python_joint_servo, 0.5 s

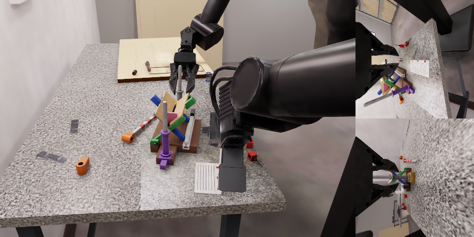R joints -93 -45 156 -74 108 48 -40, 402 -171 91, -4 87 -50, -100 -4 1, 39. L joints -26 88 -64 -135 -146 -14 26, 240 144 102, 6 -71 -71, 100 9 0, 25. Camera 242 755 499, 16 -86 -48, -98 -18 0
right.servo_j([-1.617, -0.791, 2.721, -1.285, 1.877, 0.842, -0.697])
right.gripper.move(0.039)
left.servo_j([-0.446, 1.534, -1.110, -2.362, -2.553, -0.250, 0.461])
left.gripper.move(0.025)

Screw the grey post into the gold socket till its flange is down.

right.servo_j([-2.001, -0.907, 2.833, -1.530, 1.967, 0.694, -0.768])
right.gripper.move(0.040)
left.gripper.move(0.026)
